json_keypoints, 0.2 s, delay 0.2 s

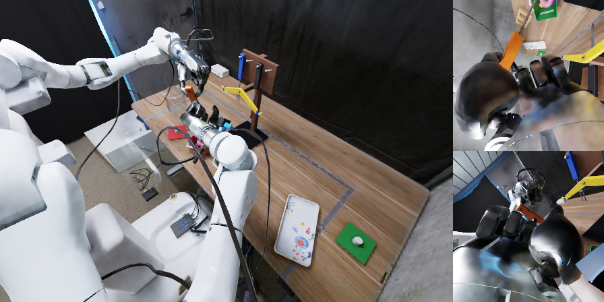R 425 -37 351, 76 65 6, 64 -76 13, 45, tips -27 -133 246, -24 -189 246, -5 -142 145, 21 -138 143, 37 -147 131. L 420 43 361, -52 -49 -70, 63 -77 8, 23, tips -41 150 229, -42 185 228, -20 154 132, 0 155 130, 15 166 116. Camera 142 -497 750, 40 50 -76, 77 -64 -1
{"right": {"points": [334.4, -115.4, 343.6, 404.3, -12.7, 347.1, 445.8, -61.7, 355.7], "thumb": [-26.6, -133.5, 245.8], "index": [-24.2, -189.5, 245.9], "middle": [-5.0, -142.1, 144.6], "ring": [20.6, -137.9, 143.4], "little": [36.7, -147.2, 130.8]}, "left": {"points": [482.4, 101.6, 444.8, 433.9, 26.0, 362.3, 407.0, 59.2, 358.9], "thumb": [-41.5, 150.4, 229.4], "index": [-41.8, 184.7, 228.0], "middle": [-19.6, 154.5, 132.4], "ring": [0.4, 155.5, 130.2], "little": [14.9, 165.9, 116.0]}}

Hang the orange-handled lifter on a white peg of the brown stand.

{"right": {"points": [315.9, -86.3, 309.6, 371.2, 25.4, 315.9, 420.6, -20.6, 326.5], "thumb": [-26.3, -134.1, 245.7], "index": [-23.9, -188.7, 245.8]}, "left": {"points": [483.0, 101.9, 445.2, 427.6, 34.9, 361.8, 415.0, 50.3, 360.2], "thumb": [-41.4, 150.1, 229.5], "index": [-41.8, 184.8, 228.0], "middle": [-19.7, 154.5, 132.3], "ring": [0.3, 155.5, 130.1]}}
